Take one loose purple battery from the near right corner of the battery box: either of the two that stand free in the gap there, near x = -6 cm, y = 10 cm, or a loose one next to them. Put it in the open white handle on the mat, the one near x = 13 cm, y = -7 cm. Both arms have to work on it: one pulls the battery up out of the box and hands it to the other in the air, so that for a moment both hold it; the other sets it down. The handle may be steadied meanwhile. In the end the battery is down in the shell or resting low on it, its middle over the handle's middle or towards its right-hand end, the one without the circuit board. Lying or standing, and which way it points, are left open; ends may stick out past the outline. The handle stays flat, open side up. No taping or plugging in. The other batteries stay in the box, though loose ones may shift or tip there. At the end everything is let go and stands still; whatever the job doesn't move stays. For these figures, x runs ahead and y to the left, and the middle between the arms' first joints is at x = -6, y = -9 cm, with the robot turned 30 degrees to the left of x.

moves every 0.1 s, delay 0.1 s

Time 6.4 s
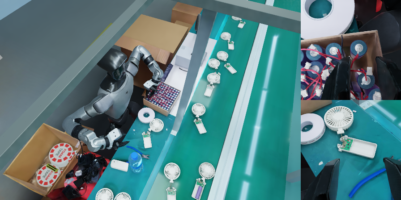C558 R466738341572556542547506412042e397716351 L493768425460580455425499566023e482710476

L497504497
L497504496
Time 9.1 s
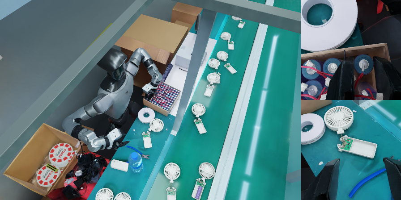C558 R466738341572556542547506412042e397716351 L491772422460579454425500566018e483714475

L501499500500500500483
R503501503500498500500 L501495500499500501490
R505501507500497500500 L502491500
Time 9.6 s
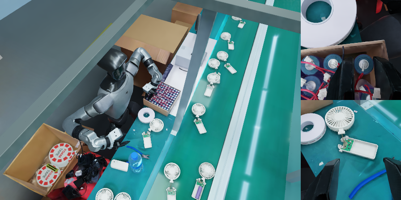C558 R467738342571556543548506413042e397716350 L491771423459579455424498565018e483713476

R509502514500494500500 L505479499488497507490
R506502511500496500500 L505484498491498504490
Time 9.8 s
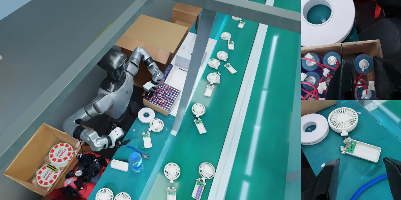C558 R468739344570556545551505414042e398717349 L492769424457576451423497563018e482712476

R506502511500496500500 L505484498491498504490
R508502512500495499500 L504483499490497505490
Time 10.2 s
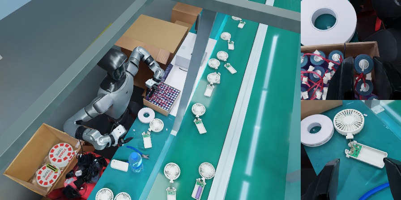C558 R470739348567555549555506417042e399717347 L493764424454568443420496561018e481712476

R506503510500496500500 L505483499491496503490
R507502511500496499500e504496492 L504482500491496503490
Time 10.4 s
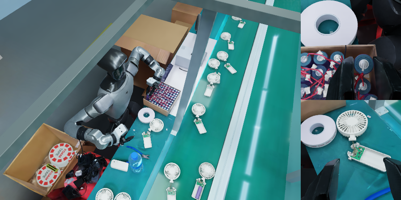C558 R471740349566556550557506418042e400717346 L493762425453564439419496558018e480712477

R509503514500494500500e506496489 L505479500490495504490
R509501516500494499500 L505478500489495503490e500488501
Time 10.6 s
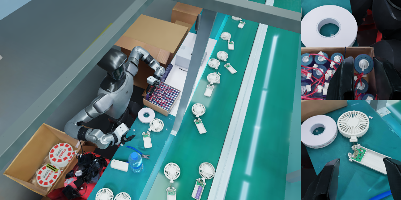C558 R473741351565556552559506420042e401717345 L493759425453560436417496556018e479711477

R510501516501494499500 L506478496490496503490e505486500
R509502516500494499500 L507479491490498502490
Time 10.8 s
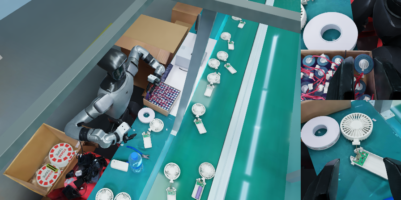C558 R474741353563556554562505422042e402717343 L493757426453556432416495554018e479710477

R509503515500494500500 L508479487490497501490
R508503516500494500500 L506480488491498502490
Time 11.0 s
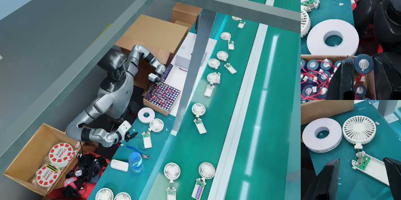C558 R476741355562555556564505424042e404717341 L494754424453552429415496553018e480708477

R508504515500494500500 L505480488492499502490
R505503512501495500500e508496491 L504484491494500501490e508491498
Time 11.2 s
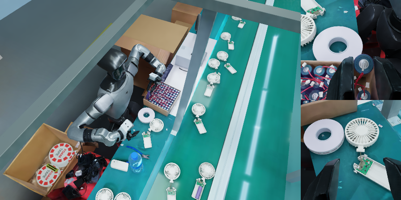C558 R478742357560555557567504426042e405718340 L495751423453548426414496552018e480707477

R505503511501495500500e508495490 L504489488495499500490e510491497
R507501512501495499500 L505493484495499499490
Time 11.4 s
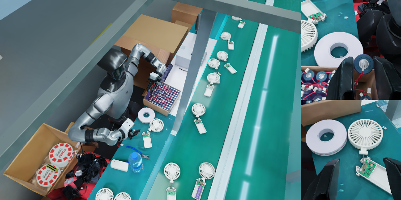C558 R479742359558556559569505428042e407717338 L495749422452547426415496552018e482706477

R510501514501495499500 L505495480495498500490
R509502515500494500500 L503495480496499501490
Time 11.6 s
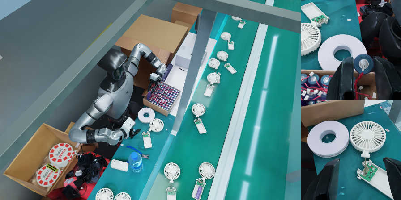C558 R480742361557555561571504430042e409717337 L496749419453546424414497551018e483705476

R508503515500494501500 L502496481497498501490
R507504516500494500500 L503496481497498501490
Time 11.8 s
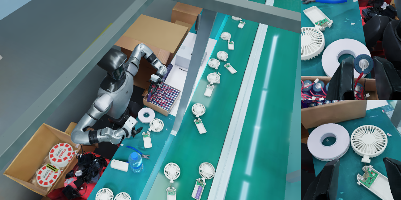C558 R482743363555555563573504432042e411718335 L496749416454544423414497551018e485706475

R507504516500494500500 L503496481496498501490
R505503512500495500500 L502496485497499501490
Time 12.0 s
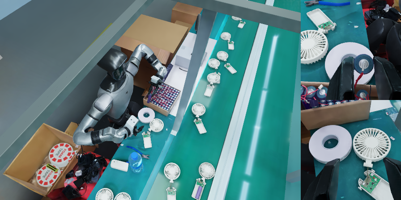C558 R484743365553555565575504434042e414719333 L497749413454544422413497550018e486706475

R505503511500495500500 L501497485497499501490
R507503512500495500500e515502493 L502496483497499501490
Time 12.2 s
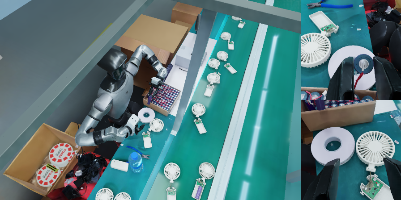C558 R484744367551554566577505437042e416720332 L497749411455543422413497549018e487707474

R509503513499494500500e519503492 L502496481496499501490
R508504513499494500500 L501497482497498501490
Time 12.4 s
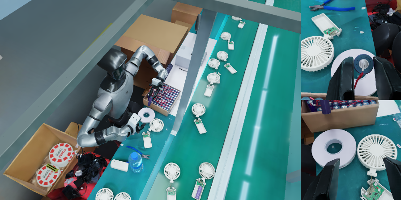C558 R486744369550554568579504439042e419720331 L498748408455542421413498549018e488708474

R507504514501495501500 L501497482497498501490
R507504512500495500500 L502497483
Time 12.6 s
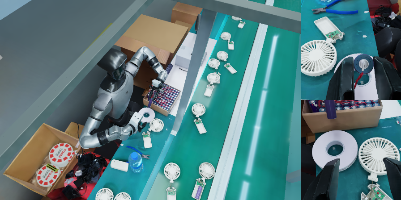C558 R487744372547554570581504442042e422721330 L498748405456540420412497547018e489710473

R507503510499496500500 L502497485
R506503509499496500500 L501498487498500500490
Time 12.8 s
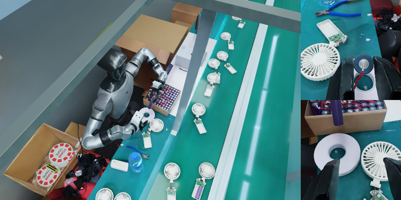C558 R489745374545554571583505444042e425722330 L499748402456540419411497546018e490712472

R505502507499497500500 L500497489
R505502506499497499500 L501497490
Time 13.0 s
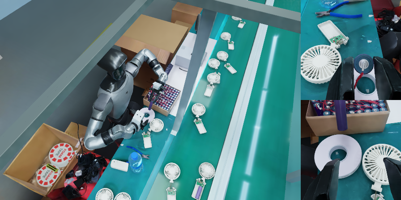C558 R489745375543554572584505446042e427723330 L499748401456539419411496546018e491713472

R506501506499497499500 L501496490498500499490
R506500507499497499500 L502496489497500499490
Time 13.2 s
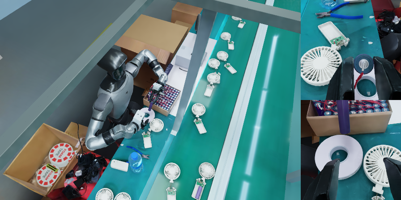C558 R490746376542554573585505447042e428724330 L499749399456539419411496546018e492714471

R506500506499497499500 L501496490
R505501505499497499500 L501495491497500499490
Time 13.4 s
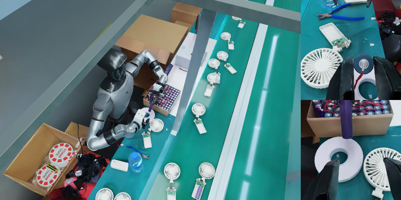C558 R491746377541554573585505448042e430725330 L499749398456538418411496545018e492715471

R505500505499497498500e509498497 L501496492
R505500505499497498500e509497497 L501495492497500498490
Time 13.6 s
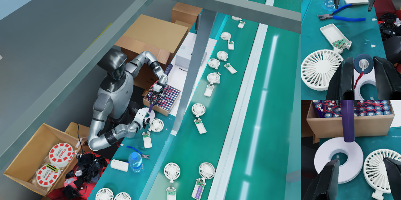C558 R492746378540554574586505449042e431725330 L499749397457538418411495545018e493716470

R504499505499497498500 L501495492497500498490
R504498505 L501495493497500498490
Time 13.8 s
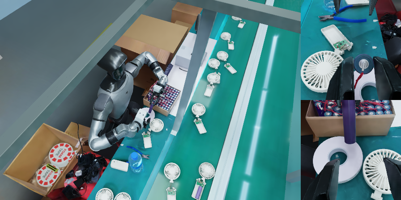C558 R492747378539555574587505450042e432725329 L500749396457538418411495545018e493717470

R504497505 L501494492497501498490
R504497505500498498500 L502494492497501498490
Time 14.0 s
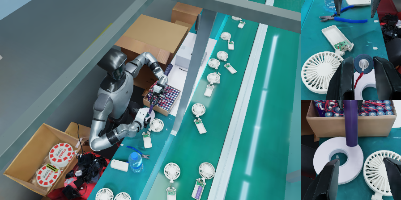C558 R492747379539555574587505451042e433725329 L500749395457537418410495544018e493717470

R504498505 L501494493
R504498505499497499500 L501495493
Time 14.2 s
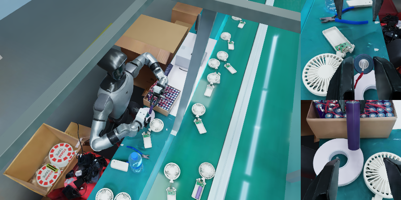C558 R493747380539554575587505451042e434725329 L500749394457537418411495544018e493718469

R505498504499497498500 L501495493
R504499504499497499500 L501494492497500498490
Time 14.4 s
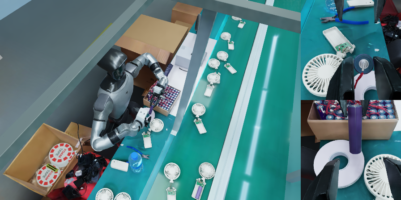C558 R493747380538554575588505452042e435725329 L500749394457537417410495544018e494719469

R504499504 L501494493
R504498504499497498500 L501494493497500498490
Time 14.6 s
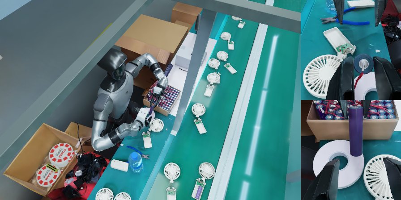C558 R494747381537554575588505453042e436726329 L500749393458537417410495544018e494719469

R504499503499498498500 L501494494497501498490
R503498502 L501494495498501498490
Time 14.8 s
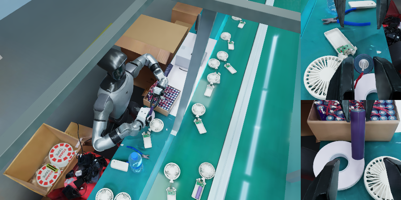C558 R494748381537554576588505453042e436726329 L500749392458537417410495543018e494719468

R503497502 L501494496498501498490
R503496501 L501495497
